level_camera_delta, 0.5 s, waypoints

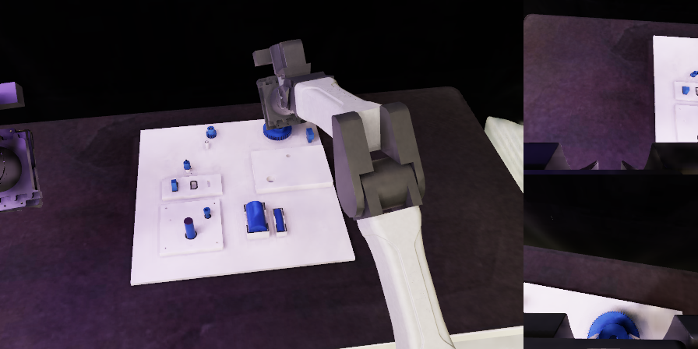R 26 694 787, -21 67 71, 96 0 28, 30. L -340 539 444, -14 77 62, 98 0 21, 25. Camera 731, -1 73 68, 100 1 0

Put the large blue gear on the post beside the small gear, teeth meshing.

R447446481506489503470 L500500500501500500501
